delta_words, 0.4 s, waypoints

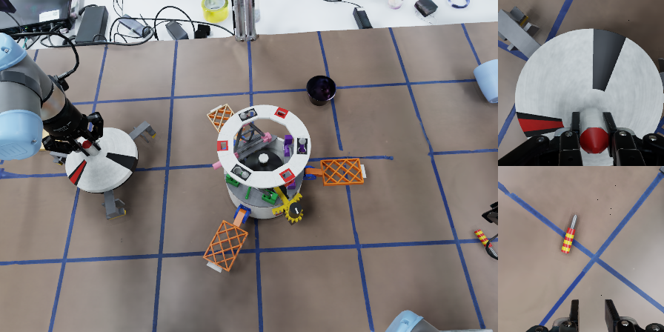R 469 647 188, 0 100 0, -76 0 -65, 28. L -412 670 367, 0 100 0, 84 0 55, 25. Camera 803, -4 91 42, 100 4 0

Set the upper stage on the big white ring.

R right 60 down 90 near 20 cw 17 open 1 L left 1 up 1 tipaway 0 close 25
